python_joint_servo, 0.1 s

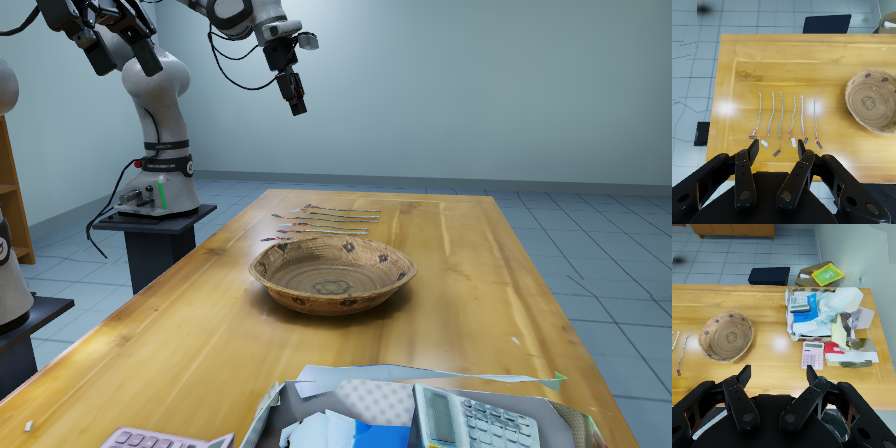R joints -2 -64 -9 -164 -7 126 -6, 342 -362 387, 44 -2 -90, 0 -100 2, 89. L joints 8 -51 3 -169 -2 136 10, 348 355 290, 32 -1 -95, 1 -100 2, 67. Camera 646 -858 391, -16 94 -31, 99 17 0
right.servo_j([-0.029, -1.112, -0.156, -2.859, -0.116, 2.202, -0.110])
right.gripper.move(0.089)
left.servo_j([0.138, -0.889, 0.058, -2.958, -0.037, 2.379, 0.178])
left.gripper.move(0.067)

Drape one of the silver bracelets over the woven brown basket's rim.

left.servo_j([0.142, -0.692, 0.040, -2.951, -0.023, 2.490, 0.169])
left.gripper.move(0.060)
